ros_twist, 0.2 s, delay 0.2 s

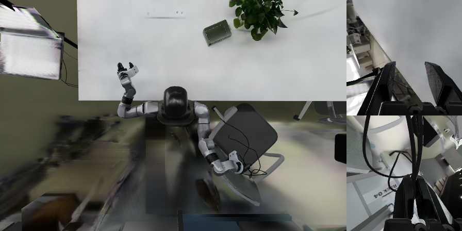R -323 -391 309, -21 -79 -57, 63 -56 54, 4. L 259 332 155, 68 34 -65, -60 -25 -76, 41. Camera -4 17 1333, -3 0 -100, 0 -100 0

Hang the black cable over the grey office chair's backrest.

right_twist: {linear: {x: 0.000, y: 0.000, z: 0.000}, angular: {x: -0.01, y: -0.01, z: -0.01}}
right_gripper: {position: 0.000}
left_twist: {linear: {x: 0.000, y: 0.000, z: 0.000}, angular: {x: 0.00, y: 0.00, z: 0.00}}
left_gripper: {position: 0.041}
